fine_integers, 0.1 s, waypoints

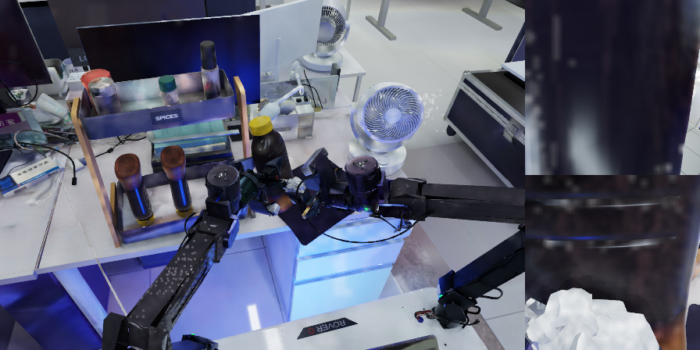R 266 21 266, 69 65 -33, 69 -73 1, 44. L 313 75 330, 71 -71 -1, 67 67 -31, 56. Camera -286 236 867, 71 -17 -69, -24 -97 0
26633,2149,26644,-21057,-8477,-14945,4392,31250,7488,32976,3825,16008,-8580,5589

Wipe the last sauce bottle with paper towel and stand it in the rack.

24821,383,27584,-21285,-8460,-14888,0,30964,7170,32767,3766,16111,-9062,1569
